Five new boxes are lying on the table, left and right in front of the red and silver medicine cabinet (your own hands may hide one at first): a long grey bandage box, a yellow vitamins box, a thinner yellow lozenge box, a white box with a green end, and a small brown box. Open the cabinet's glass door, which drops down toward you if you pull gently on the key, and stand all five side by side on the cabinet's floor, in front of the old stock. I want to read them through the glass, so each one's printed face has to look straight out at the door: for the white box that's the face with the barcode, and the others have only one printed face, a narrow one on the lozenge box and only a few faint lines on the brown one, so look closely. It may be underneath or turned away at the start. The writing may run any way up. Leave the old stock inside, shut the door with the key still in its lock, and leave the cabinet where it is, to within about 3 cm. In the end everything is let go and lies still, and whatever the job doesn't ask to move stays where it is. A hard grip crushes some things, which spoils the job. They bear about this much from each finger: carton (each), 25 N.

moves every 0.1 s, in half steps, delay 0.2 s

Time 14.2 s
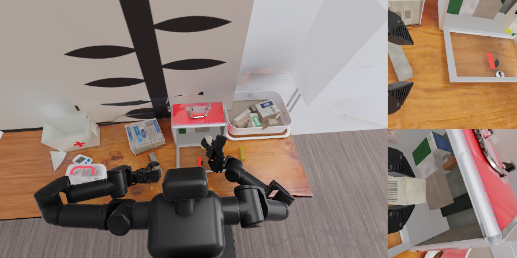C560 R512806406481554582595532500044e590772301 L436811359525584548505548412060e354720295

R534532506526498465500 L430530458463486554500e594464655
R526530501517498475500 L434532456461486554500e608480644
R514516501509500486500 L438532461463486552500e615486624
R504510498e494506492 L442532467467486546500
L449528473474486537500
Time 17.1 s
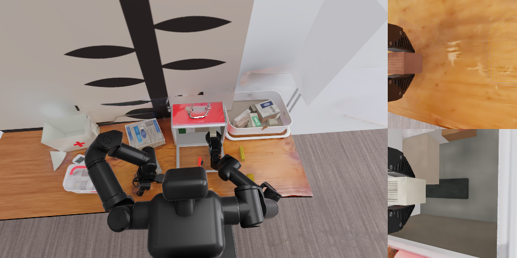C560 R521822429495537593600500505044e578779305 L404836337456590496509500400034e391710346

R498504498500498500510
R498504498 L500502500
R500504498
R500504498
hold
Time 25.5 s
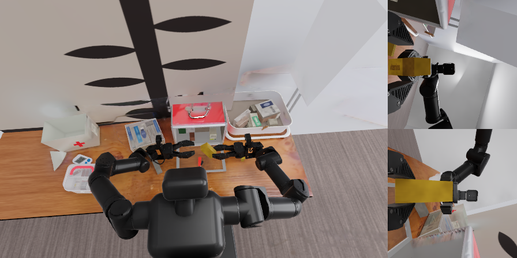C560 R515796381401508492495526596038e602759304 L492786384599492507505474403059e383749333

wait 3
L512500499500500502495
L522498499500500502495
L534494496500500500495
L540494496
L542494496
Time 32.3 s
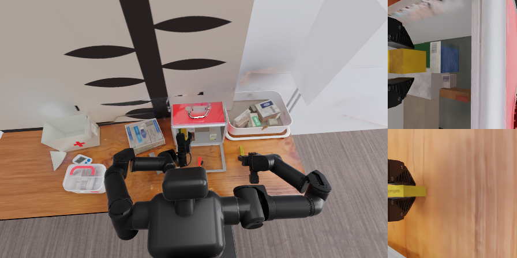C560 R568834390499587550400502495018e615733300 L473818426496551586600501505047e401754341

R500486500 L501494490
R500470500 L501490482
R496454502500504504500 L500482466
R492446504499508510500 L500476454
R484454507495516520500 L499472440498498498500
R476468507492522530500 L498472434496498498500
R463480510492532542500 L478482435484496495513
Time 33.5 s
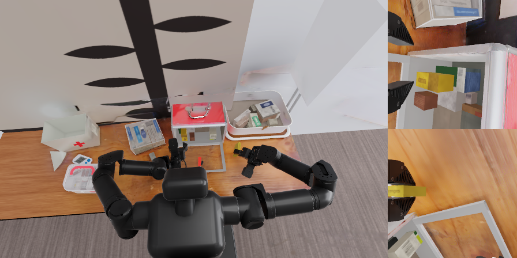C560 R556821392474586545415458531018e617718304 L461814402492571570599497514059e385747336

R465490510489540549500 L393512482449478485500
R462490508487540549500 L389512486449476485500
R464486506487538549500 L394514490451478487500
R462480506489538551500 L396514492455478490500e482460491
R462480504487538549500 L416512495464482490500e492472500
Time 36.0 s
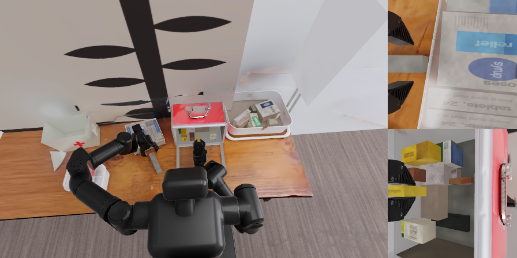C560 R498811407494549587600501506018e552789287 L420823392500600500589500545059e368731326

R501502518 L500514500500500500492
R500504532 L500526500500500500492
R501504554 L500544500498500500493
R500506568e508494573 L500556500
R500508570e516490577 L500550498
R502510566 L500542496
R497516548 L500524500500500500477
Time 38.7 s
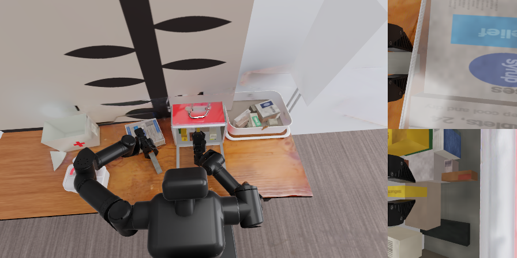C560 R497820427494548587600501506029e557786307 L419836393500600500589500545034e371735328

R501474448
R502470432502498498500e536500468
R502466424504496498500e542498460
R498466418512484493528 L500488498
R499466416521476487528 L500474498
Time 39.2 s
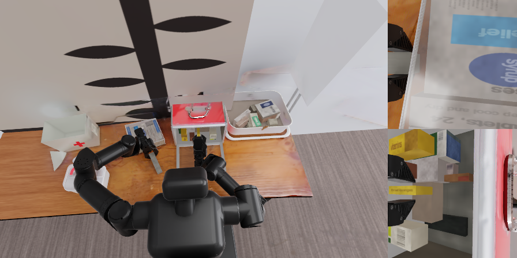C560 R498814416494547588600500507029e563785302 L419836393500600500589500545034e371735328

R499470414529466482521 L510452499500500494500
R495470416535458478508 L520438501501500488500
R498476418539454476500 L546436499501502474500
R496478418539454476500e593432475 L568436496504502460500
R498482418539454474500e579432482 L591440493503500446500
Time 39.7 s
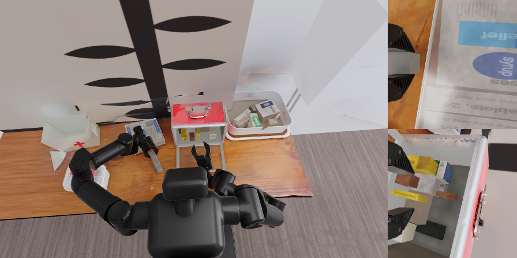C560 R498803397475525593593481530056e585777292 L423827392507600499589495545034e369732326

R500482420537456474500 L603444490503500440500
R504482422540456472500 L605448488503502438500
R502478424539456474500 L605448488501502438500
R502480426539456474500 L603448488499500438500
R500476426541456474500 L605450488501500436500
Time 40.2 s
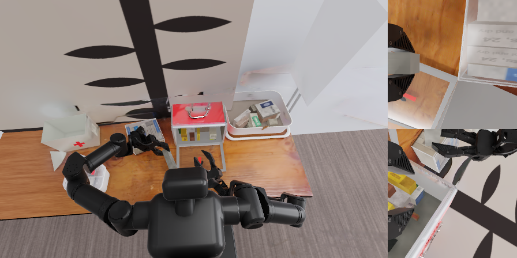C560 R497795380444502583571450549056e602761290 L446813389550587501578455543034e365732322

R502476432539458476500 L601454487501502440500
R503476436537460476500 L595458487501502444500
R503480450531468482500 L577466490500500456500
R502484464525476487500 L559476491500500466500
R501490484512488493500 L528486498499500482500
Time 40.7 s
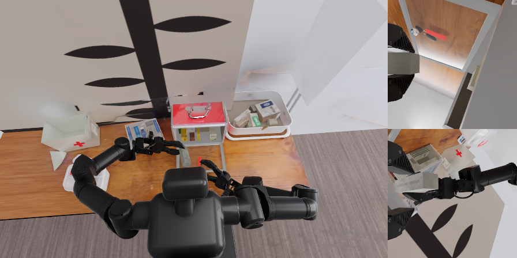C560 R496788359414492551535418546056e611746296 L475799386590543501539418541034e369741323

R502494500 L508498500
R500496502
R498496502
R498496500
R498496500
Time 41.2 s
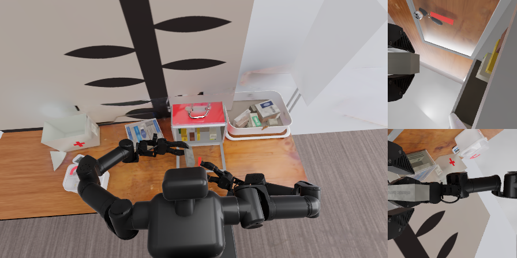C560 R496787356410493543527413542056e613742297 L481797385594533501530414542034e372745325

hold
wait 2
R487498509500500500495
R477498519502498502495
R465494526
R458496532
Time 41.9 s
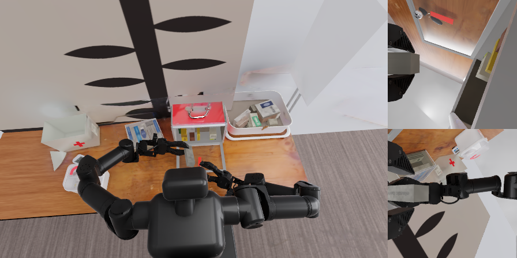C560 R495787357410493543527413542054e612743297 L481797386595533501529414542034e372745325

R463492526
R471494520
R483498511500500500477
R492500506500500500477
R498502504500500500482
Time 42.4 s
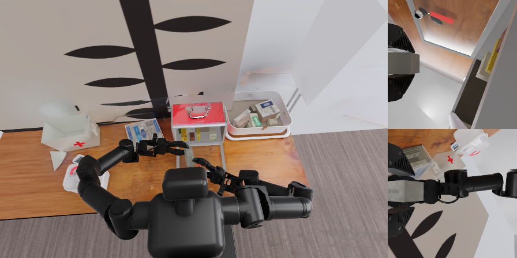C560 R486785362410492542527413541050e608751299 L481797386595533501529414542034e372745325

R498502502500500500493
R500502502500500500495 L498500498500500500518e498512492
R500500502500500500495 L498500498500500500518e498512492
R500502500500500500495 L484494499500500500515
R500502500500500500505 L470490500502500500506
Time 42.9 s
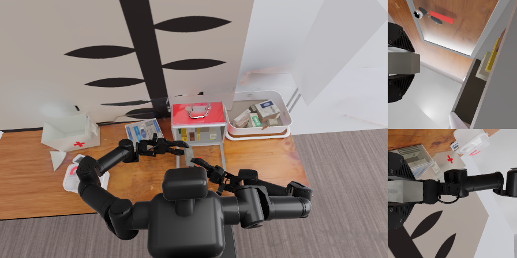C560 R485785362410492542527413541034e608752299 L481797386595533501529414542041e372745324

R505504512492508504500 L452488499506500504500
R511506525483518509500 L442488499510500509500
R516508535473526515500 L442490495523500519500
R520510543467532518500 L447496489533502526500
R523512549465538520500 L453496483542504530500
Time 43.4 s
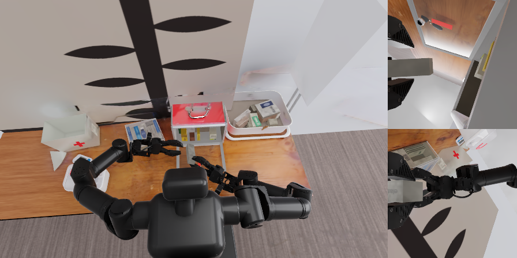C560 R487786366413492548532416544034e607753298 L473795385594535501532413539051e368743321

R525512553463540522500 L457500484548504537500
R525510553461540522500 L461500480550504537500
R525510555461540522500 L463500478550504537500
R523506555463540524500e466546468 L461502476550504539500
R523506557463540524500e456554470 L461504476550504539500
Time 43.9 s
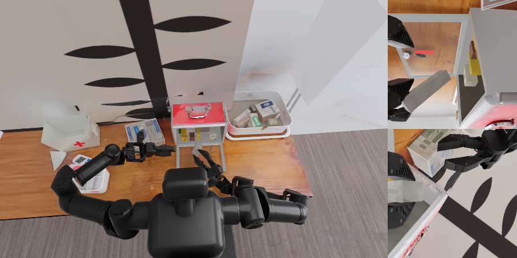C560 R495791382439502579565444551034e603760292 L458796382577560520561421500051e357733306

R527506558463542524500 L459504476548504539500
R527504560463542522500 L459506474546504539500
R525502559463542522500 L459506474548504539500
R527496564467542524500 L459508474548504539500
R525496561469540522500 L461510474544502536500
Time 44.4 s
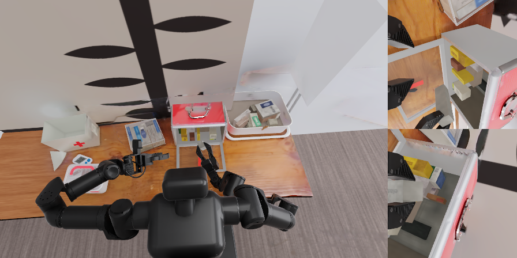C560 R502797396470526592590475536034e591773288 L447797378555568548584456467051e352727290

R525498559469538520500 L463512474540502532500
R521496551477530517500 L471510478531502526500
R520494543483524513500e418526528 L475510483523500521500
R513498523490514507500e451514515 L484504493513498511500
R503494510498506504500 L492506496
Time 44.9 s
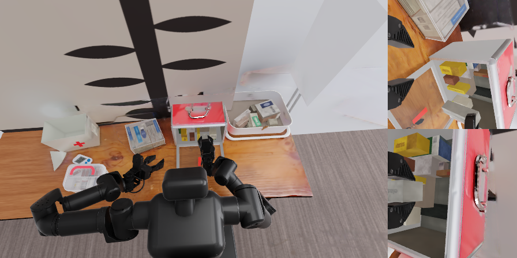C560 R507799407491546588599497512034e569785293 L439798373539560570589493455051e351723280

R504498502 L494500502
L494498504
L492498504
L492498504
L496498504
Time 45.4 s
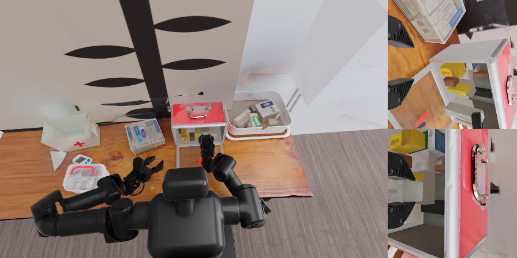C560 R508799410494550587600501506034e563787295 L438799372537558573589499455051e351723279

hold
hold
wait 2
R499502516
R498504530
R497504550
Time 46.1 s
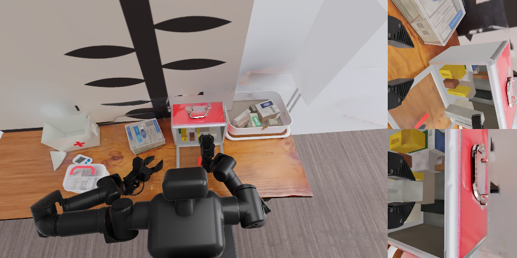C560 R509799410495550587600500506034e563787296 L437799372536558573590500456051e351723279

R497504564
R499506564
R499510560e501488546
R500518546e508488534
R498522532
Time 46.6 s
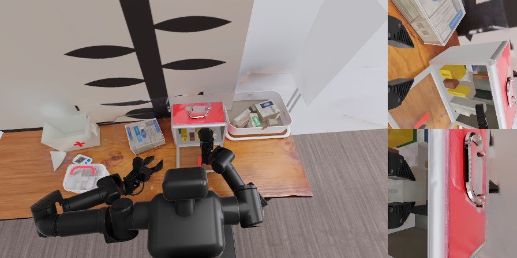C560 R508801423495550587600501506034e561786304 L437799372536558573590500456051e351723279

R497524516
R496522508
R496516502
R498512500
R498508500500498500514e514494505
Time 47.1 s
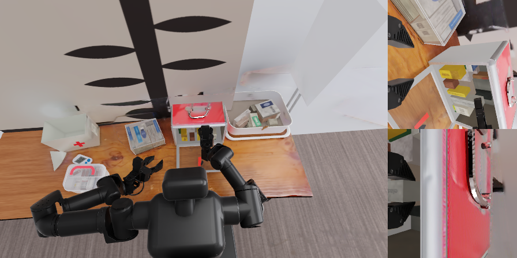C560 R508806429495549587600500505034e561785308 L437799372536558574590500456051e351723279

R498506498500498500512e516494507
R499498490500500498509
R499490480
R496480462
R499476450
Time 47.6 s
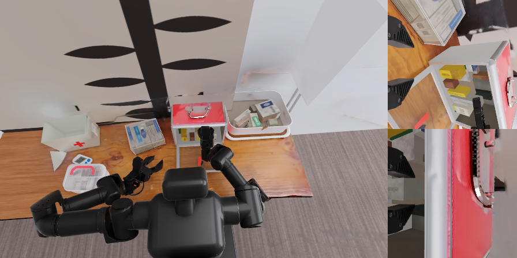C560 R509806428496549587600500505045e563784308 L437799372536558574590500456051e351723279

R504472434
R506472424
R515484409496498502463
R524494399494498502463
R540510394492500500472
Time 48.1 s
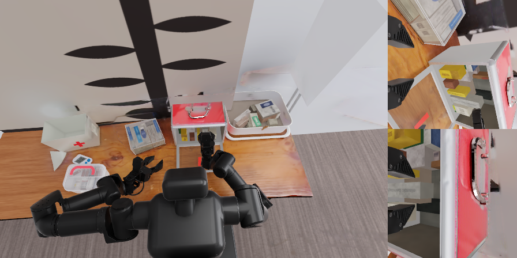C560 R509800413495549587600500505041e568785299 L437799372536558574590500456051e351723279

R546522388490500499491
R552528385488500499500e554466389
R552530383486498499500e556452383
R552534385488498499500
R552538391488500497500
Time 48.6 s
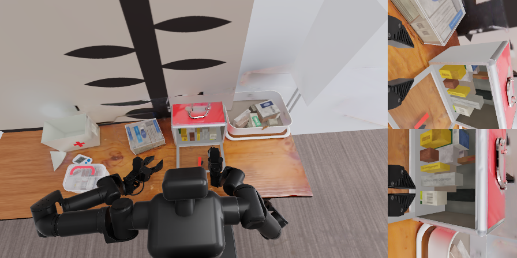C560 R520803386495556583600501506007e580779277 L437799372536558574590500456051e351723279

R541562402488500497500
R535578416490498499500
R528600429490498499500
R521608443490500497500
R514594459492500498500
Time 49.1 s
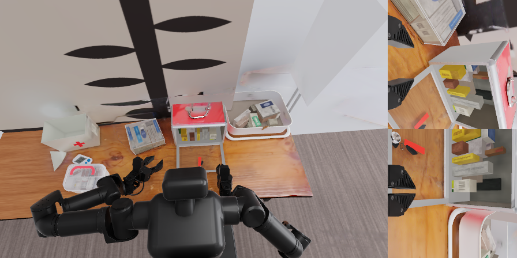C560 R531815365495561579600501506007e592763256 L437799372536558574590500456051e351723279

R508572470
R503538484e487500483
R501516490e489500487
R500502496
hold
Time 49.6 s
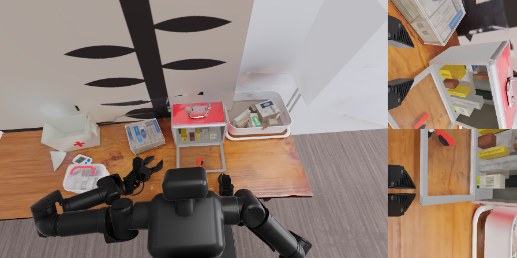C560 R533832357495564577600500506007e591760251 L437799372536557574590500456051e351723279

hold
hold
R498510504
R498518508
R497524514
R495524520
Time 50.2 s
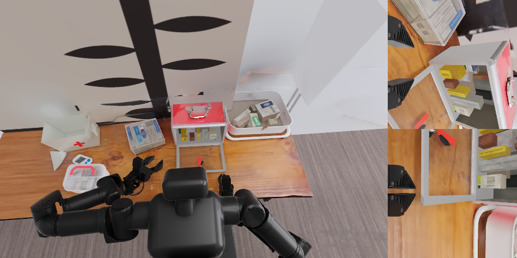C560 R534833358495564577600500506007e590761250 L437799372536557574590500456051e351723279

R495516524
R497510524
R497504520
R497502516
R497492510
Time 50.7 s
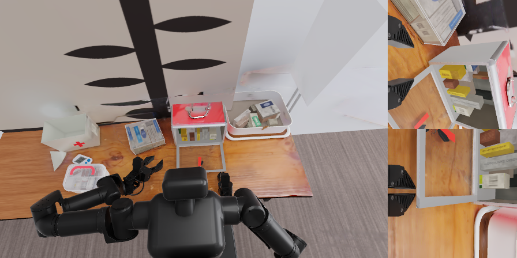C560 R533837363496564577600500506007e588765253 L437799372536557574590500456051e351723279

R500484508
R499468510504500502500
R501456512
R501446516508502500500
R501440520510502501500e498496494
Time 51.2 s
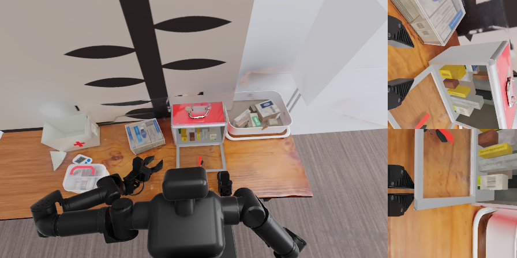C560 R532835364495564576600500506007e588765254 L437799372536557574590500456051e351723279

R498432528512500501500
R500424536514500501500
R500420546518500501500
R499418552520500501500
R499422560520500501500
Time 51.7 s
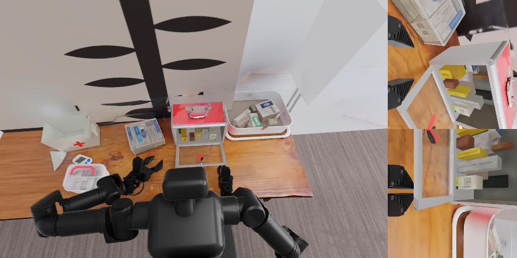C560 R532819370495557582600500506007e589765254 L437799372536557574590500456051e351723279

R498424566520500501500e487526525
R498428572520500501500e482532533
R498432574520502501500
R498438576520502501500
R498446578518500501500
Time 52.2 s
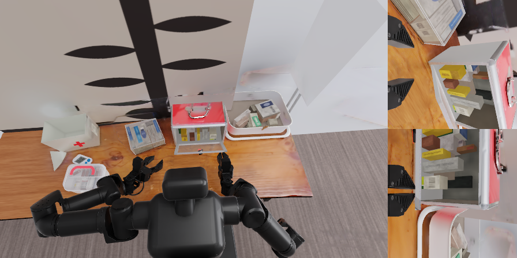C560 R532804383494545589600500506007e588769259 L437799372536557574590500456051e351723279

R498456574516500501500
R498462570514500501500
R497472562512500501500
R497478556510500501500e476522535
R496488546508500500500e476520529
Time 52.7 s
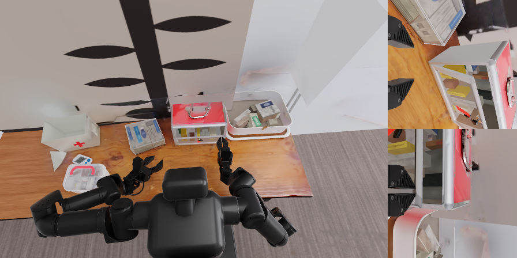C560 R531791402495531595600500506007e584776272 L437799372536557574590500456051e351723279

R498494540
R498498532504500500500
R496500528
R497504522
R497502518
